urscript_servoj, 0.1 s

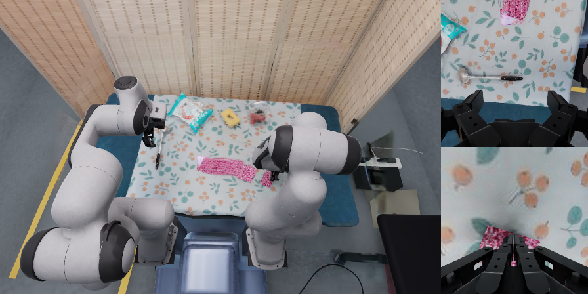R joints -5 5 -5 -166 -2 157 41, 269 -297 23, -24 2 -97, -97 4 24, 1. L joints -1 -42 1 -154 -1 114 45, 330 249 315, 2 -2 -100, -100 -1 -2, 85. Camera -179 -42 1205, 46 1 -89, 3 -100 0
servoj([-0.0873, 0.0857, -0.0804, -2.9027, -0.0411, 2.7388, 0.7087]) # right
rq_move(251) # right
servoj([-0.0088, -0.7299, 0.0088, -2.6925, -0.0177, 1.9818, 0.7842]) # left
rq_move(0) # left

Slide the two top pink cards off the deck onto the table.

servoj([-0.1427, 0.0900, -0.1670, -2.9411, -0.1702, 2.7684, 0.6669]) # right
rq_move(255) # right
